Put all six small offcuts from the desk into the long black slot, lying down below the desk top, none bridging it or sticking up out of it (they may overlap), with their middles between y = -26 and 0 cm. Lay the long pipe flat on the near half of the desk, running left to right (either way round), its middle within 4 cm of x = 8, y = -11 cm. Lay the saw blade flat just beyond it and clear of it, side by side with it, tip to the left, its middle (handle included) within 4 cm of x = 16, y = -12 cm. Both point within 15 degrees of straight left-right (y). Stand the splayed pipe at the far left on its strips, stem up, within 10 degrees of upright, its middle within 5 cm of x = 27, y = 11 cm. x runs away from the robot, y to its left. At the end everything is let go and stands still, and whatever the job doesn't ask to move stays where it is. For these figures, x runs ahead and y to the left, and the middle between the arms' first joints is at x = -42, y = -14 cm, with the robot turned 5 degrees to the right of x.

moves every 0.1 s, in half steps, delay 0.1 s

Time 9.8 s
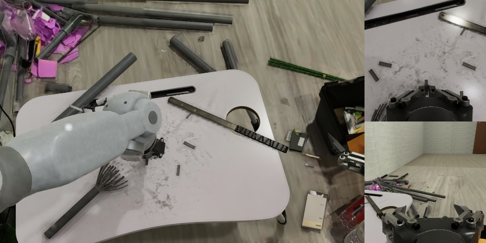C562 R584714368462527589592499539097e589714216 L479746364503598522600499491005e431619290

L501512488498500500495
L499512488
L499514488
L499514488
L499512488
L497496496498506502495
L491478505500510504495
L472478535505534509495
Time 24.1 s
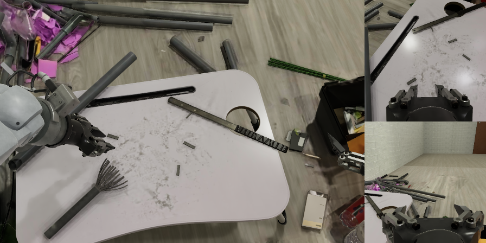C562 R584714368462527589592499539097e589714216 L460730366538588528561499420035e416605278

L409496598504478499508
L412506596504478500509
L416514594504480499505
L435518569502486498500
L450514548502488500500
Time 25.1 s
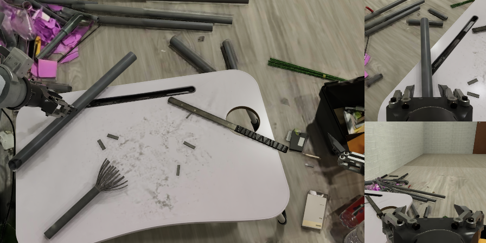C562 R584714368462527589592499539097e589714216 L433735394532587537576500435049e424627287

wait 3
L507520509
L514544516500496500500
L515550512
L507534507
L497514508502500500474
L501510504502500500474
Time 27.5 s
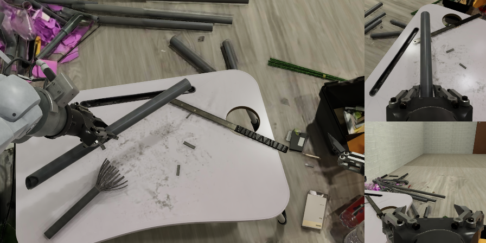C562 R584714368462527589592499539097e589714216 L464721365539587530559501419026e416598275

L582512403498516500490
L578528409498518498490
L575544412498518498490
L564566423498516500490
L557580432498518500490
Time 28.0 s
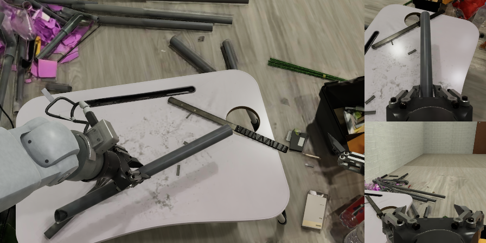C562 R584714368462527589592499539097e589714216 L482728345543587524548501412026e416596274

L536568456498512500490
L519548474498506500490
L507522493
L502508498
hold
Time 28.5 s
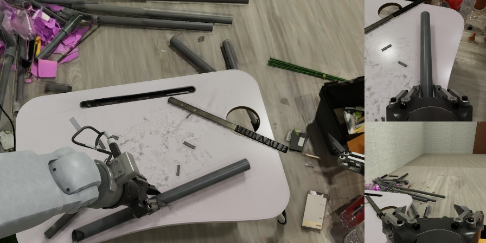C562 R584714368462527589592499539097e589714216 L489740336545587520541500409026e418603279

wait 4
L500512500
L500524500
L498526498
L498518498
L498510500500500500514
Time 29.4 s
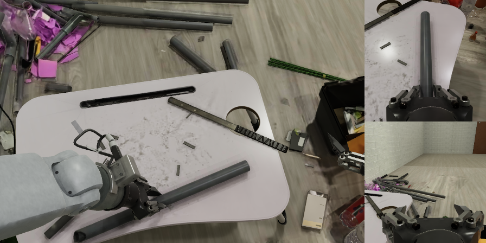C562 R584714368462527589592499539097e589714216 L489743337545587520541500409026e419605280

L500506498
L498504498500500500514
L498502498500500500506
L496478498
L493454495
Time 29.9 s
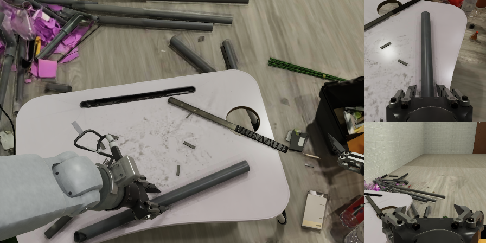C562 R584714368462527589592499539097e589714216 L489743337545587521541500409041e418605279

L440452493502488496500
L389466484503476492500
L358480477503470492496
L367476480505470491500
L369484480505470489495
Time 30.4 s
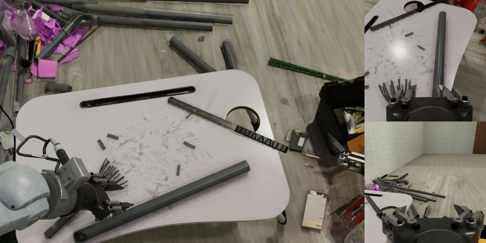C562 R584714368462527589592499539097e589714216 L467733336546583531555501416040e404600265

L371494480505470489500
L405508484503478492500
L439514490500486496500
L474510495
L489506495
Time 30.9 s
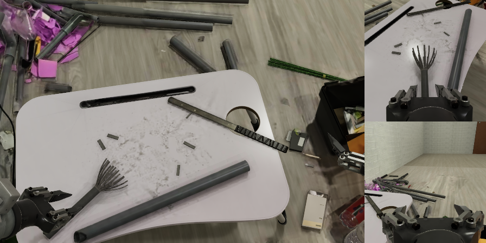C562 R584714368462527589592499539097e589714216 L444733333544579543570500428036e392602248

hold
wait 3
Le516484520
Le534466538
Le543462548
L498504498e545466548
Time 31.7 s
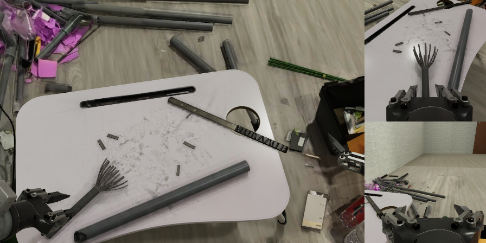C562 R584714368462527589592499539097e589714216 L444733333544579543570500428036e396598252

L496504498e547468548
L496502498e551470547
L496502498e551474547
L498502498e553478547
L498504498
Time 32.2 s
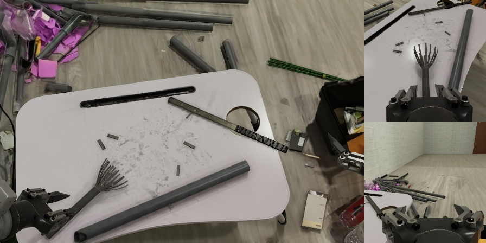C562 R584714368462527589592499539097e589714216 L444733333544579543570500429036e407591263

L499506496
L498504498
hold
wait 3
L507520511516502484500
L513538522534502466500
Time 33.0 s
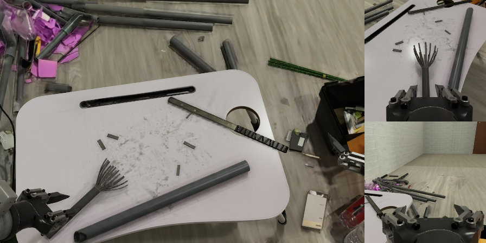C562 R584714368462527589592499539097e589714216 L444733334546577544569500428036e410592266

L501550508521498476500
L497536510505498495500e462558479
L506510517e469528474
L499508508
L501504504502500500469
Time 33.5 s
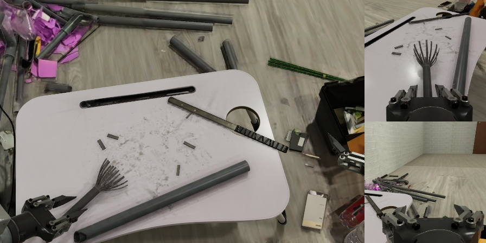C562 R584714368462527589592499539097e589714216 L445742335555565552569500428036e400608263

L501500504502500500469
L503496504500500500479e493504493
L504496502500500500489
L502498502500500498489
L502498502500500498489
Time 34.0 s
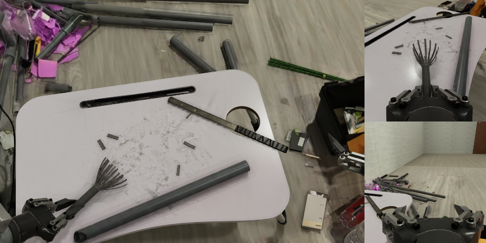C562 R584714368462527589592499539097e589714216 L445742335555565552569500428017e399609262

L501498504
L501498504
hold
hold
hold
hold
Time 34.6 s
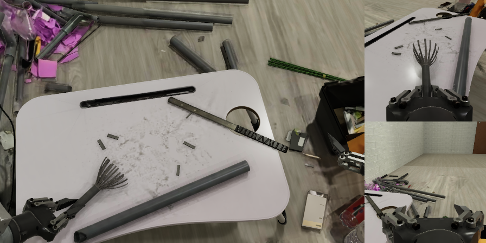C562 R584714368462527589592499539097e589714216 L445742336555565552569500428017e399608262

L498476500
L498454500
L498434504502512520490
L496428503501524540490e536396488
L494418519504532553490e562380502
L485424520501534559490
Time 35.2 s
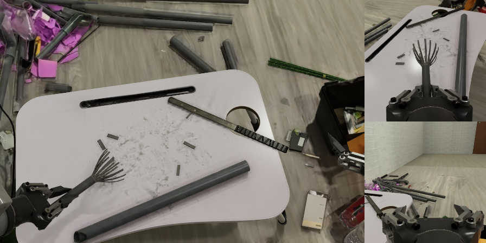C562 R584714368462527589592499539097e589714216 L444729338547574548560513421017e404593260

L476438529500536563490
L469450539502538563490
L462468544500536563490
L460472549502536563490
L457476555502536563490
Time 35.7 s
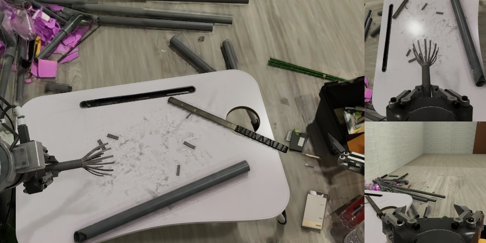C562 R584714368462527589592499539097e589714216 L437716347514591538516536408017e428573267

L453478559502536563490
L452482561502536563490e562508534
L453486559500536563490e546518532
L465492554501534559490
L472498551503536561490
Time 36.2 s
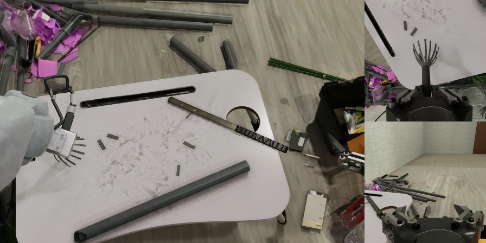C562 R584714368462527589592499539097e589714216 L425712361474587541466532412017e448573277

L464514548501536561490e553550547
L458528547501534559490e508568547
L474532535501524540490
L492530517499516526490
L495510509500508514490e493522511
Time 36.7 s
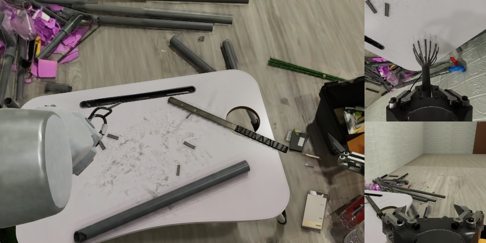C562 R584714368462527589592499539097e589714216 L418716371452570552434510425017e459584287

L498504502e488508503
hold
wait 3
L500504500
L500510500
L500514500e464512502
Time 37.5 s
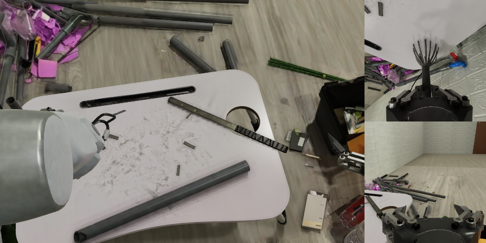C562 R584714368462527589592499539097e589714216 L417717373449567554431506428017e458587288

L500512500e452512498
L500510500
L504510500
L502510500e466512498
L502512498e458516497
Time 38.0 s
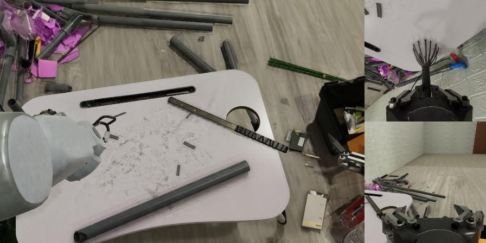C562 R584714368462527589592499539097e589714216 L417719373449566555431506428017e451590288

L500500500500500500490
L500500500
hold
hold
L500502498500500500514
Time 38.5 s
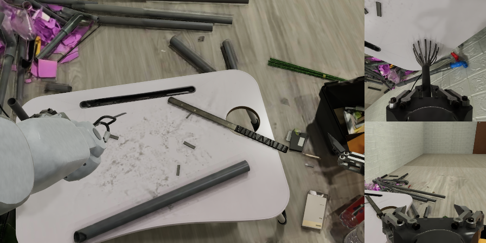C562 R584714368462527589592499539097e589714216 L416719374449566555431506428017e446591288

L500502498500500500508
L500500498500500500523e474506495
L500500496500500500517e466506494
L512490483500498498515
L527476473498500498506
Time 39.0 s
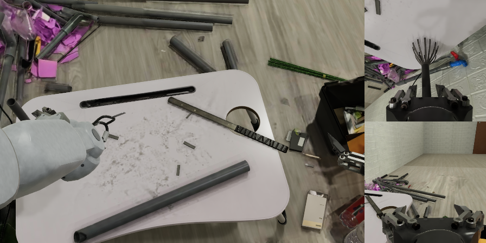C562 R584714368462527589592499539097e589714216 L416719373448566555431506428040e443591287

L549486476487504490500
L567506478476510483500e476480481
L577538497463514473490e463510491
L575560513456516466490
L571562527456518466485
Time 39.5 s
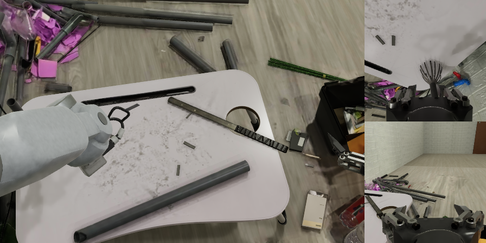C562 R584714368462527589592499539097e589714216 L431722368464583542426501433039e439589284

L565560528456516466490
L559554529459514469488e498602536
L552548533463514471492e508620537
L541538529476508481495
L529526530489504489500
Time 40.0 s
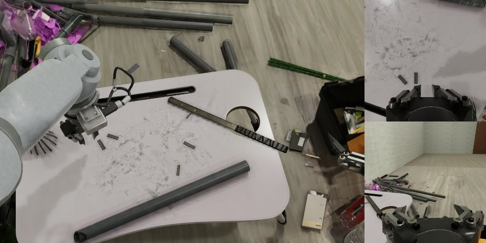C562 R584714368462527589592499539097e589714216 L448738371493599508416498445021e439610292

L520512517495502493500
L503504508e498520502
Le492508499
hold
hold
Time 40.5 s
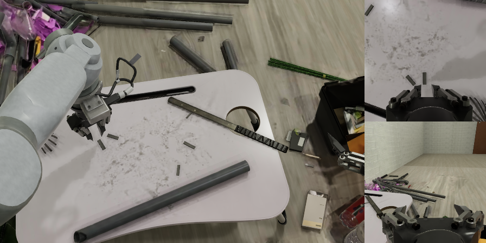C562 R584714368462527589592499539097e589714216 L451740374497600504416500446021e441619294

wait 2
L505514493
L512526485500502500500
L512528483
L505524489
L500516496e484522496
